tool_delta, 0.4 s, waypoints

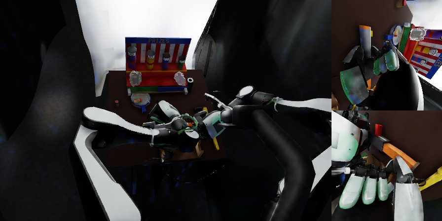R 226 766 441, -11 99 4, 62 4 78, 0, tips 46 84 64, 46 60 67, 21 76 6, 35 73 -11, 48 72 -25. L 61 784 427, -12 99 0, -13 -1 99, 20, tips 31 -93 72, 31 -46 74, 20 -73 13, 36 -71 1, 49 -73 -16. Camera 800, 11 83 55, 99 -13 0

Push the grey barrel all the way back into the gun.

R498502512496498501500t500500500i500500500l500500500 L497501499500499501520t500494501i500505502
